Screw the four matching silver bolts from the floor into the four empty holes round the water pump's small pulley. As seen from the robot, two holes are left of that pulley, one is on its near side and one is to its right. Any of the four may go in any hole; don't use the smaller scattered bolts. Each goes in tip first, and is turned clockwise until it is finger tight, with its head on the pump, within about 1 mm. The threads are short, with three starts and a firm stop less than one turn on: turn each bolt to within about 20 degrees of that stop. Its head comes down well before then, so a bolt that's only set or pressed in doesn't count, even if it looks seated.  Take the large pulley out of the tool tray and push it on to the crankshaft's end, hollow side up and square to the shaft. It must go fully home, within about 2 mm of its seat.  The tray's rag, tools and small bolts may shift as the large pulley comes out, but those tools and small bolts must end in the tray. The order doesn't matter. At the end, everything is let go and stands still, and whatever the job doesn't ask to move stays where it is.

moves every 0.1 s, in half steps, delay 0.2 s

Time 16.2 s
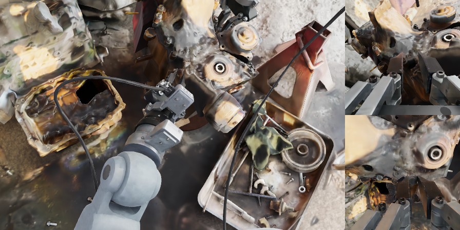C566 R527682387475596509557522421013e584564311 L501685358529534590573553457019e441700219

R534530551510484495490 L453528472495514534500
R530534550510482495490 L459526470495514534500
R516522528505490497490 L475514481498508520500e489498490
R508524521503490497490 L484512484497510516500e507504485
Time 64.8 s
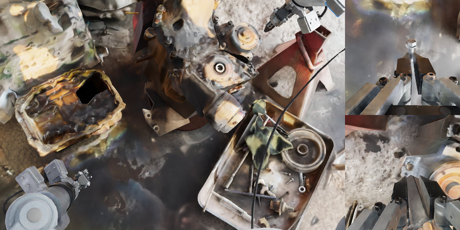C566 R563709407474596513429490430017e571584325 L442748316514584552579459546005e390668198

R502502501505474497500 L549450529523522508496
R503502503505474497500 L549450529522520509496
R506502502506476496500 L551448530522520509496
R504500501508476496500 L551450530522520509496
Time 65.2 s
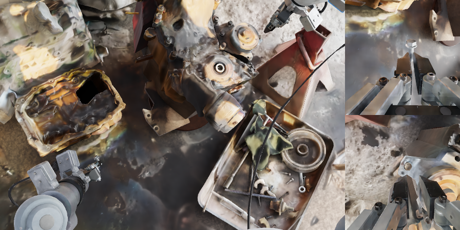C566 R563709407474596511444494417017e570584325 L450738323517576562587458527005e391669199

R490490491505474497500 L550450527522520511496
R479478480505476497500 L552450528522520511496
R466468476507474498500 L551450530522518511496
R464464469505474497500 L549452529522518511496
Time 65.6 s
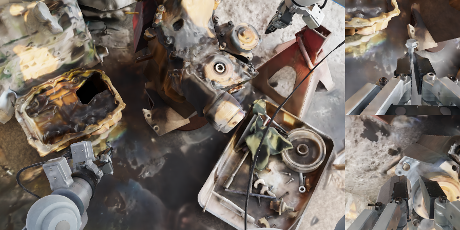C566 R562708406474596511460499408017e569582325 L459728329520567571593464508005e392670202

R460460461505476497500 L556446533523518512496
R454456460505476497500 L560442537523516514496e519524532
R446450453505474497500 L570434542523516514496e527530545
R443446449505474497500 L573428547523514514496
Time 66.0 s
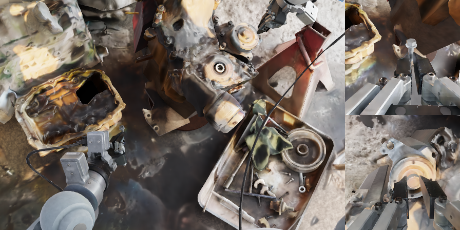C566 R554700400474596510477504403017e565572320 L469717337523557579596474491005e394673208

R442444447505474497500 L573426552525514515496
R442444447505474497500 L573428552524514516495
R440442446505474497500 L571436553522512516495
R439442448504474499500e504448451 L572438556522512516495
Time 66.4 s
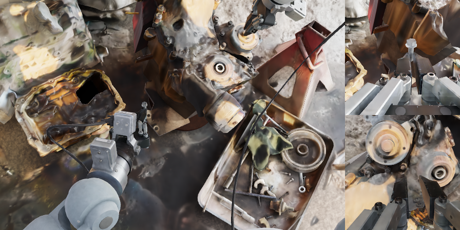C566 R542689390474596509496509400017e560560312 L484702347525545586597487478006e400678219

R439444448504474499500e518452451 L572440557523510518495
R437442450506476500500 L571440559523508518495
R435442449506476500500 L572442557523508518495e533484591
R435442449506474500500e518464453 L570442557523508518495e533476591
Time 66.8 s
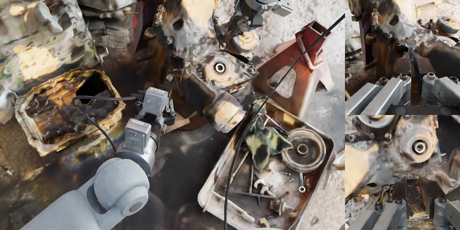C566 R530677380474596508515512402017e559549302 L498688359527532591595504470006e407680235

R449452456505472497500e535476465 L558452549525508521495
R455460464504474499500 L548462539525506521495
R474480483504486501500 L525488521511504512495
R491494495e509498497 L509500505
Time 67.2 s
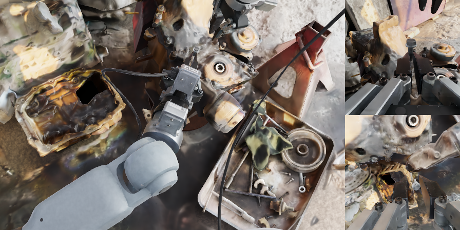C566 R518667370474596507533516407017e561542294 L512676369528519594592523468006e414677251

hold
hold
hold
hold
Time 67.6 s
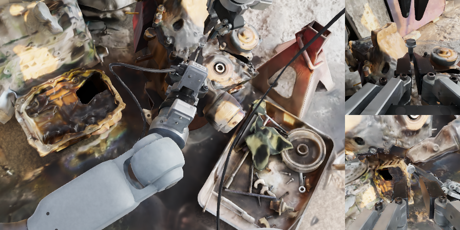C566 R516665369474596508537517409017e562542292 L514675371529517594591526467006e415676254

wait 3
R497512501498506499500
R495522503496512501500
R495526503496512501500e518518523
R497514503498506499500e526514517
R493510502
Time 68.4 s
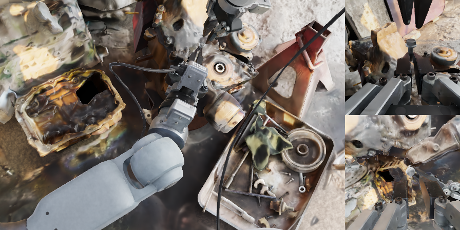C566 R516668369474596507532516407017e562543294 L514676371529518594591526467006e415676254

R493512502
R497516503
R497514501e518514515
R497512501e523514514
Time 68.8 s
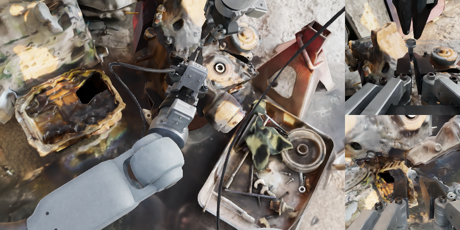C566 R515670369474596507531515406017e565545297 L514676371529518594591526467006e415676254

R494510500
R496506501
hold
hold
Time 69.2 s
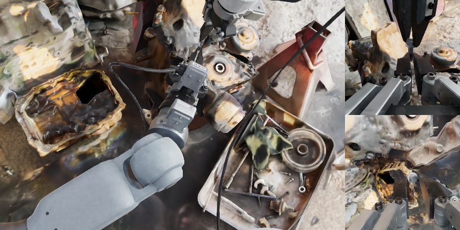C566 R514672370474596507531515406017e567546298 L514676371529518594591526467006e415676254

hold
R500502500500500500483
R500502500500500500483
R500500500500500500488
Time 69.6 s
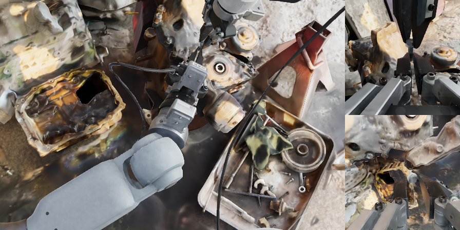C566 R514673370474596507531515406015e567547299 L514676371529518594591526467006e415676254

R500500500500500500488
R500500500500500500488
L500500500500500500515
L500500500500500500515
L500500500500500500512
hold
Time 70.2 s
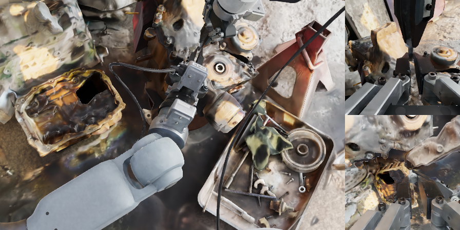C566 R514673370474596507531515406013e567547299 L514676371529518594591526467011e415676254

hold
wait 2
R522514509503492499490 L494496481
R547526518507486498490 L489492463
R561532520509486499490 L471496467
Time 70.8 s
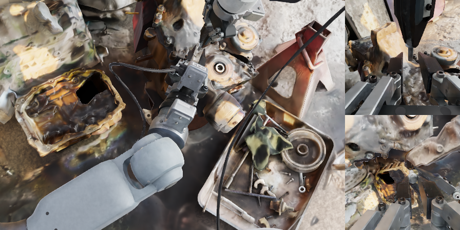C566 R515673370474596507532516407013e568547299 L513675370529518594591527467019e414676253

R559532518509484499490 L454498479
R558534515507482498490 L442500485
R558534517507484498490 L446496486
R557532519507484498490 L447498487e454474468
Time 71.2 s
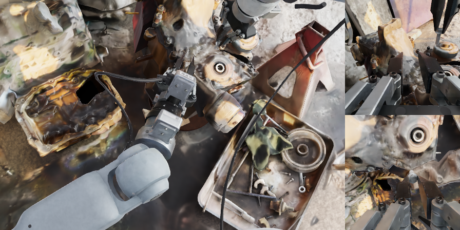C566 R526679374474596511544521413013e572549301 L506675365529518594590527467019e407674247

R557532519509484497490 L444498486e454472466
R558532521509484497490 L446496486
R557532519507484498490 L447496487
R557534519507484498490 L445496488
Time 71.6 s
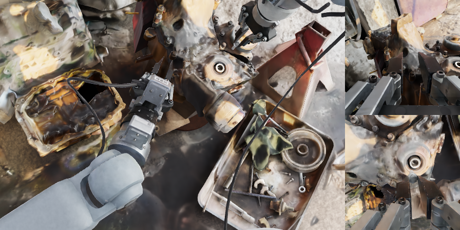C566 R538686378475596514556526421013e576553303 L494675362529518594590527467019e398669240

R556536521508484496490e542530514 L443496487
R553540520508484496490e546534515 L467498491
R546540521509486499490 L491498497
R523522512504492499490 L505498497
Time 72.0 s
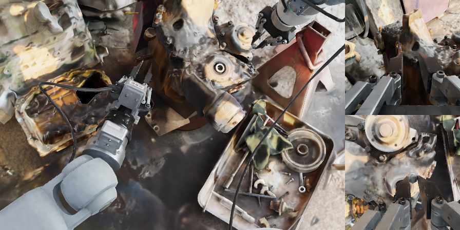C566 R550693382476596516566528431013e582558306 L483675360529518594590527467019e391664233

R516528509504492499490
R511534512507488498490e516528514
R515540507503490497490e514528515
R504520506
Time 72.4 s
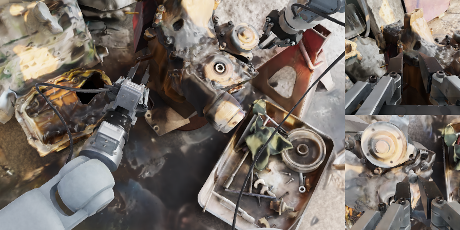C566 R555699386475595519572531438013e586562309 L483675360529518594590527467019e390664232

R496514505502496501490
R494516506504494501490
R495520503
R497516503503496499490e482504511
